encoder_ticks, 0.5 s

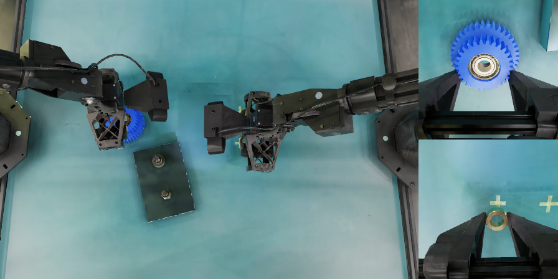R joints 0 11 30 1 39 -2, -6 -90 43, -1 17 -99, 100 2 -1, 24. L joints 7 1 42 1 47 -1, 36 187 42, 1 1 -100, -99 -13 -1, 54. Camera -173 11 805, 22 -3 -98, 1 -100 3
2049,2176,2384,2065,2490,2029,24,2127,2062,2524,2058,2577,2035,54

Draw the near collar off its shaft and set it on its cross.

2041,2196,2384,2069,2470,2014,0,2127,2062,2524,2058,2577,2035,14
